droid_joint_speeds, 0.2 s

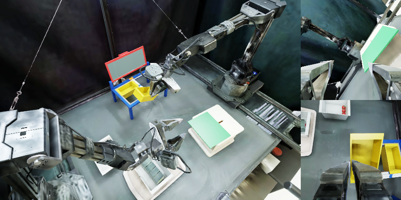R joints -15 2 16 0 36 -18, 119 -7 182, 15 55 -82, 98 1 18, 2. L joints -12 14 50 -9 -67 64, -66 7 174, -7 -100 2, -50 2 -87, 62. Camera -246 265 681, 53 -38 -76, -59 -81 0

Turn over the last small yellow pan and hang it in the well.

[-0.11, 0.47, -0.81, -0.06, 0.97, -0.15, 1.00, -0.10, 0.26, -0.16, -0.08, -0.09, 0.69, 0.00]
